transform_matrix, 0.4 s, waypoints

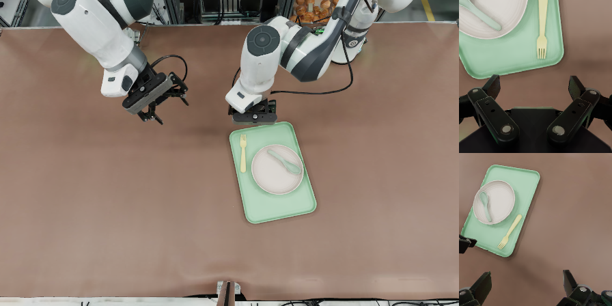R 480 -147 307, 17 37 -92, 53 -82 -23, 86. L 437 83 189, 0 -1 -100, -1 -100 1, 86. Camera 828 27 937, -34 -2 -94, 0 100 -2
right matrix: 0.832 0.530 0.166 0.480 0.447 -0.816 0.367 -0.147 0.330 -0.231 -0.915 0.307; gripper: 0.086
left matrix: 1.000 -0.010 0.002 0.437 -0.010 -1.000 -0.009 0.083 0.002 0.009 -1.000 0.189; gripper: 0.086

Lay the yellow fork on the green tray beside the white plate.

right matrix: 0.832 0.530 0.167 0.480 0.446 -0.816 0.367 -0.147 0.331 -0.231 -0.915 0.307
left matrix: 1.000 0.014 0.003 0.428 0.014 -1.000 0.004 0.088 0.003 -0.004 -1.000 0.190
